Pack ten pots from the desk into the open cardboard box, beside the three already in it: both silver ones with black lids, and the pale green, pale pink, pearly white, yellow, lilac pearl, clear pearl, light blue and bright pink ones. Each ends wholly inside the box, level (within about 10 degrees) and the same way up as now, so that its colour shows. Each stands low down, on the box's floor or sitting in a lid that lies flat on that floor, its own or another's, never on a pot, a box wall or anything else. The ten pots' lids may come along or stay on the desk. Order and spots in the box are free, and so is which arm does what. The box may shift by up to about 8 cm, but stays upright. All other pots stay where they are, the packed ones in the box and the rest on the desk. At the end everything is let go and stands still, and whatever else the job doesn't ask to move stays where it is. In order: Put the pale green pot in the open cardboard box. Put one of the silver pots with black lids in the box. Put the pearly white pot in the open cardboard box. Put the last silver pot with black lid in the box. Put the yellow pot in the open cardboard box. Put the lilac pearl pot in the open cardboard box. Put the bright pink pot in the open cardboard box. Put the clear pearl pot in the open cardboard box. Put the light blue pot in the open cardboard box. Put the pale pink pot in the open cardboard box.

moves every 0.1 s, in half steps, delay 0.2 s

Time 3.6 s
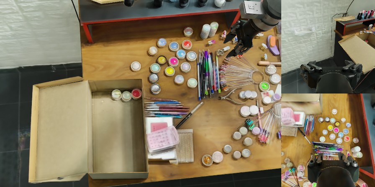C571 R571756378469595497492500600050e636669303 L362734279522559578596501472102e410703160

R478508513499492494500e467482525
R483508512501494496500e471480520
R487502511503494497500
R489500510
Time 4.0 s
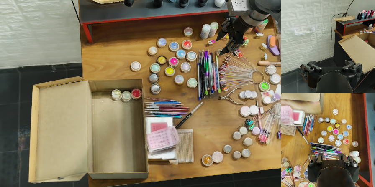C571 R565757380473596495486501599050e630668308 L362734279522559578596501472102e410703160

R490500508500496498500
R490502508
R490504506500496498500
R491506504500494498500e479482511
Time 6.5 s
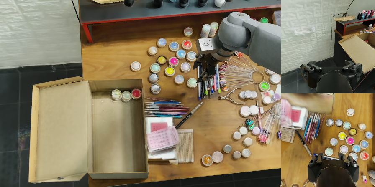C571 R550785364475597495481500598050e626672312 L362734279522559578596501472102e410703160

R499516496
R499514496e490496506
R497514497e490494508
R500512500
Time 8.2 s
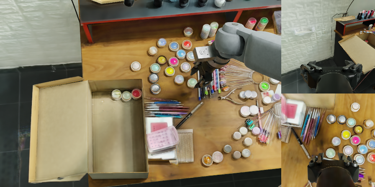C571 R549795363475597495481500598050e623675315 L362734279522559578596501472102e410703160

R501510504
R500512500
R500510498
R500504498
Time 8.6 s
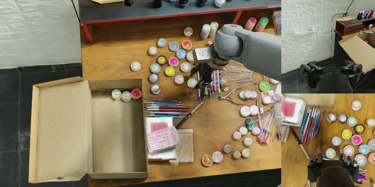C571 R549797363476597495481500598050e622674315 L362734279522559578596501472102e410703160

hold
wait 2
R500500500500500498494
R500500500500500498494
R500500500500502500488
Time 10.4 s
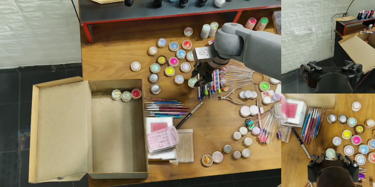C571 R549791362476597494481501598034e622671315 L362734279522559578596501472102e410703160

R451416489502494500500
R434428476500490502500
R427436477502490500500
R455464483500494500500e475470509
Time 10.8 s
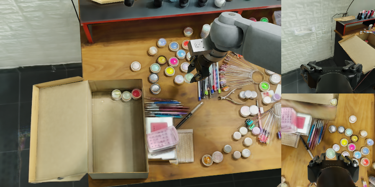C571 R540775360476597494477501597034e621664314 L362734279522559578596501472102e410703160

R483486494e487482503
R503502503
hold
hold
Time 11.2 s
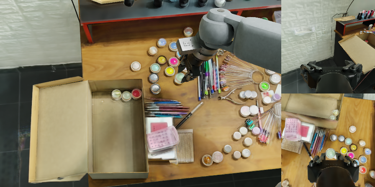C571 R535770358477597493475501597034e618660315 L362734279522559578596501472102e410703160

hold
hold
hold
R475486492502498500500
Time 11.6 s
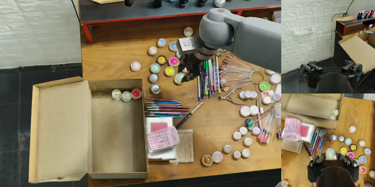C571 R535770358476597493475501597034e617660315 L362734279522559578596501472102e410703160

R449474482502494500500
R449472480500494500500
R449478482500494500500
R441480478500494500500e452470513
R430478473500494500500e441462515
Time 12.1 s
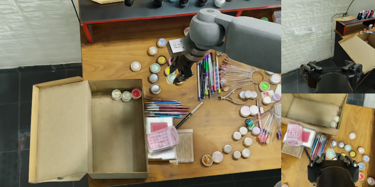C571 R526766355476597493471500596034e612657317 L362734279522559578596501472102e410703160

R460486486
R460492485500496498500
R447494481499494498500
R428490473500492500500e434476511
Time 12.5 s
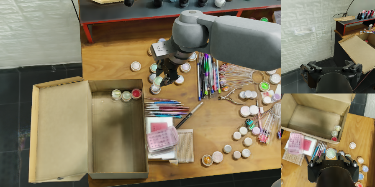C571 R513763350477597492467500594034e602652319 L362734279522559578596501472102e410703160

R457496484e450472505
R460500486500494498500
R447504481500494498500
R429504471500492500500
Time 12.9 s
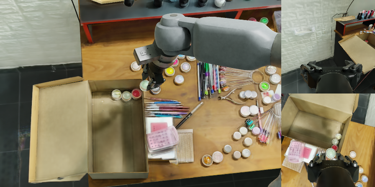C571 R504762348477597491464500593034e594649321 L362734279522559578596501472102e410703160

R455504481
R459514484498498500500e450494503
R448522484498496500500e437500506
R437526479500492498500
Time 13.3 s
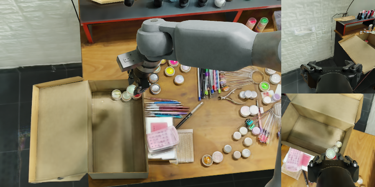C571 R492763343477597490460500592034e584650323 L362734279522559578596501472102e410703160

R458518486
R463528483500498500500
R458542486500498500500
R448552475498494500500
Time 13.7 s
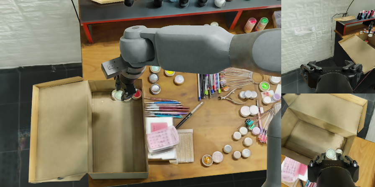C571 R481769340478597490456499590034e572653324 L362734279522559578596501472102e410703160

R466532486
R475538492
R475556494
R475568484498498500500
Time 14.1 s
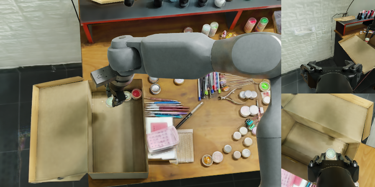C571 R474777338478597489454499589034e565659325 L362734279522559578596501472102e410703160

R484548488
R492538498
R498538501
R502538499e503542507
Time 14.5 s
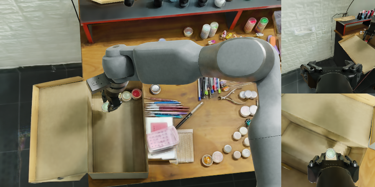C571 R471786336478597489454500589034e562666326 L362734279522559578596501472102e410703160

R503532497e505538505
R501524496
R500518500
R500516500
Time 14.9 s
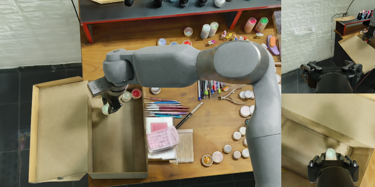C571 R471792336478597488453500588034e562671327 L362734279522559578596501472102e410703160

R502516499
R502516499
R500514500
R500514498
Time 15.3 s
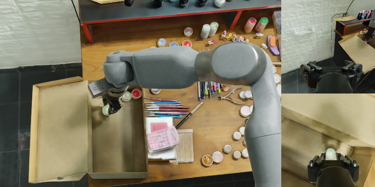C571 R471795336478597489454500589034e561673327 L362734279522559578596501472102e410703160

R500510498
R500506498
hold
hold
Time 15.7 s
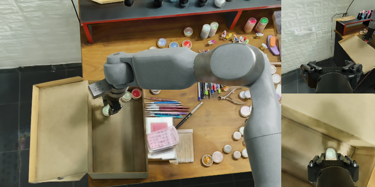C571 R471796336478597488454500589034e561674327 L362734279522559578596501472102e410703160

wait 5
R500498500500500500515
R500496500500500500515
R500470500500500500512
R500442500
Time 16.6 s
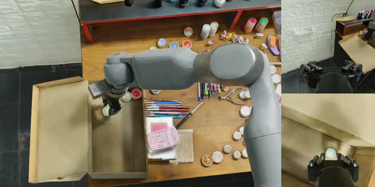C571 R471796335478597488453500588046e561672327 L362734279522559578596501472102e410703160

R508408508
R518392510
R540392522502494500500
R559402528500486500500
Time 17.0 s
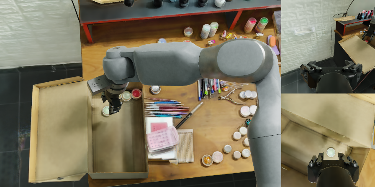C571 R473781336478597488453500588048e565665326 L362734279522559578596501472102e410703160

R567430530500486500500e561458492
R565454528502488499500e559476493
R561464519500488500500
R538472513500494502500
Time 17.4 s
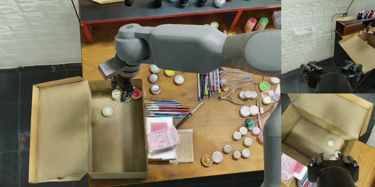C571 R486767341480597486445501583048e575654325 L362734279522559578596501472102e410703160

R545482519500494500500
R559488518500488500500
R572486527500488500500
R547490517500492500500e540506497
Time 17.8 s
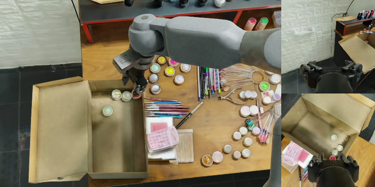C571 R495763345481597485438500579048e583652324 L362734279522559578596501472102e410703160

R544498523500492500500e535516500
R550504524500488500500
R558506534500490500500
R546520531500490500500
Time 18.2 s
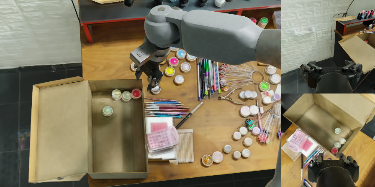C571 R506762349482597483432500573048e590653323 L362734279522559578596501472102e410703160

R537536533500490500500
R526558522498490500500
R514568518498490500500
R508568510500490500500
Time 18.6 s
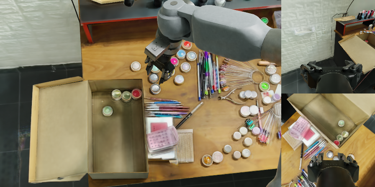C571 R514771356484597482425500566048e592658324 L362734279522559578596501472102e410703160

R504546507e496538509
R503536503500498500500e498536508
R498534501498498500500
R500536500
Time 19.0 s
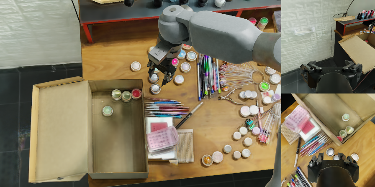C571 R515780357485597481422500563048e590664326 L362734279522559578596501472102e410703160

R500530500500498500500
R502524500
R500518500
R500514500500498500500
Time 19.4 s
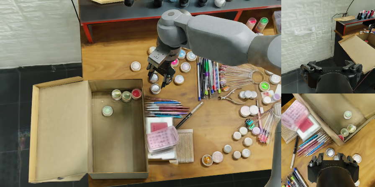C571 R515786357485597481421500562048e589668327 L362734279522559578596501472102e410703160

R500512500
R500512502e504518501
R500514502e504520501
R498512500
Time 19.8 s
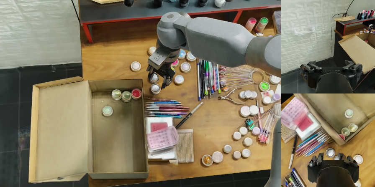C571 R515789357486597481420500561048e589670327 L362734279522559578596501472102e410703160

R501506502500500500500
hold
hold
hold
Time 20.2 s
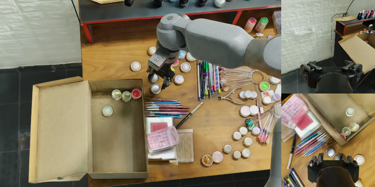C571 R515790357486597480420501561048e589672327 L362734279522559578596501472102e410703160

hold
R499510498
R499520498
R500522498
R502518500
R502514500
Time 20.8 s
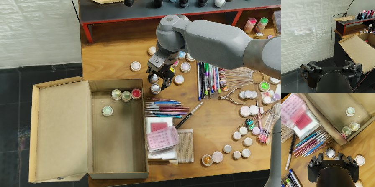C571 R515793357485597480420500561048e588674328 L362734279522559578596501472102e410703160

R500514500
R502514500
R502514500
R502512500
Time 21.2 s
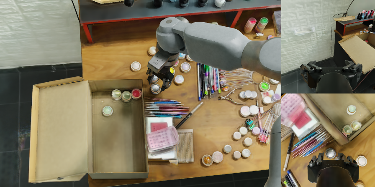C571 R515796357485597480420500561048e588675328 L362734279522559578596501472102e410703160

R500508500
hold
hold
hold
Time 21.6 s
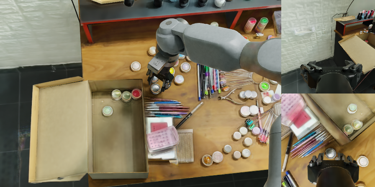C571 R515797357485597480420500561048e587676328 L362734279522559578596501472102e410703160

hold
R502500500500500500494
R502500500500500500494
R500500500500500500488
R500500500500500500488
R500500500500500500488
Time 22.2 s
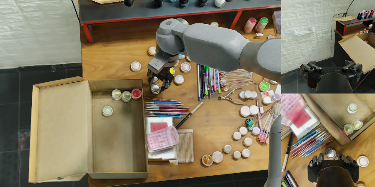C571 R515797357486597480420500561041e587676328 L362734279522559578596501472102e410703160

R500500500500500500488
R500500500500500500494
R500500500500500500494
R500476500500500500494
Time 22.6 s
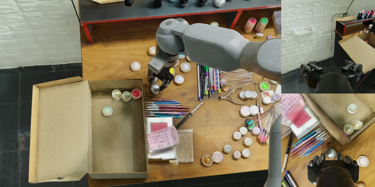C571 R515797357486597480420500561036e587676328 L362734279522559578596501472102e410703160

R500452500500500500504
R499416504500506500500
R497398503502512500500
R493388503501516502500
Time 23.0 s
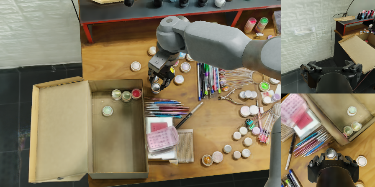C571 R516789357486597480421501561036e590671327 L362734279522559578596501472102e410703160

R492386498500518502500
R496430499502510500500
R498474501
hold
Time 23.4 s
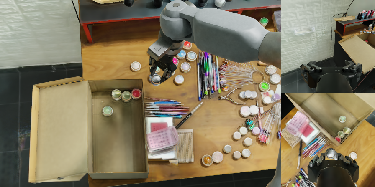C571 R514770357483597482427500569036e594662325 L362734279522559578596501472102e410703160

hold
hold
R495478497498506500500
R488456491498510500500
R473454485502510500500
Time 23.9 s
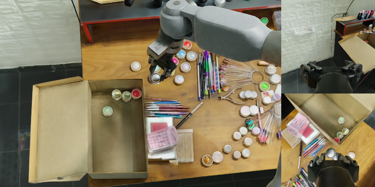C571 R514769356483597482428501570036e595660324 L362734279522559578596501472102e410703160

R464466479502510500500
R451484466500512500500
R437490461500512502500
R434494456500512502500
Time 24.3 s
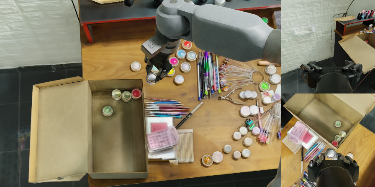C571 R508763353482597484435500576036e594657324 L362734279522559578596501472102e410703160

R457496471500508500500
R458508468498506500500
R449516465500512500500
R437520452498512500500
